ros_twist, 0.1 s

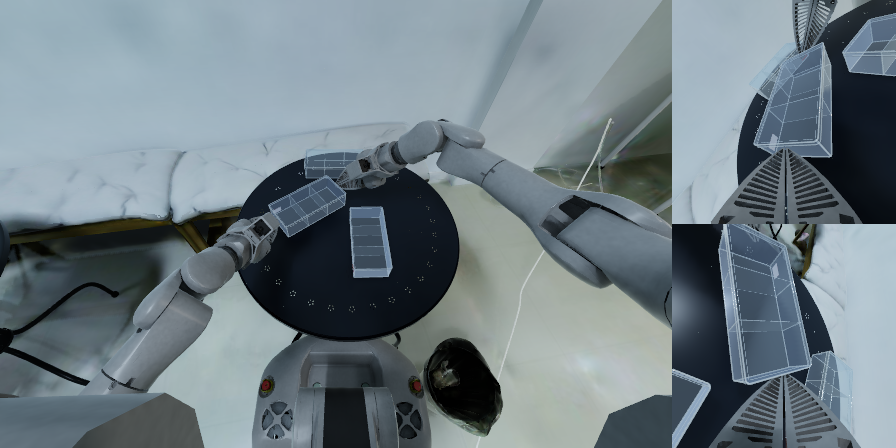R 648 9 82, 33 57 -75, 74 34 58, 0. L 503 196 77, 80 -17 -58, -53 -65 -55, 0. Base. Head 0 54. Camera 48 24 685, 59 0 -80, 0 -100 1

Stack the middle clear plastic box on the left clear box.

right_twist: {linear: {x: 0.087, y: -0.045, z: 0.073}, angular: {x: 0.02, y: -0.04, z: -0.32}}
right_gripper: {position: 0.000}
left_twist: {linear: {x: 0.131, y: -0.014, z: 0.055}, angular: {x: 0.01, y: -0.03, z: -0.11}}
left_gripper: {position: 0.000}
cmd_vel: {linear: {x: 0.000, y: 0.000}, angular: {z: 0.00}}
head: {pan: 0.00, tilt: 0.00}
